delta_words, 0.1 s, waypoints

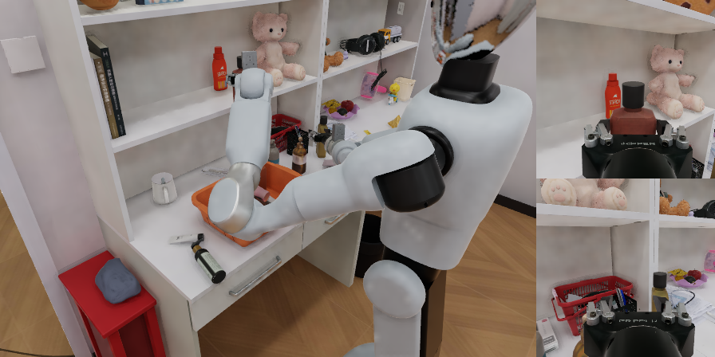R 207 648 1437, -21 12 97, 98 4 21, 66. L -84 360 1229, -17 17 97, 99 -1 17, 70. Camera 835, 0 53 85, 100 0 0

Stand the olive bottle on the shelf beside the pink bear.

R right 15 down 25 away 8 tipnear 1 cw 2 tipright 1 close 1 L left 14 up 21 away 12 ccw 1 tipleft 1 close 24
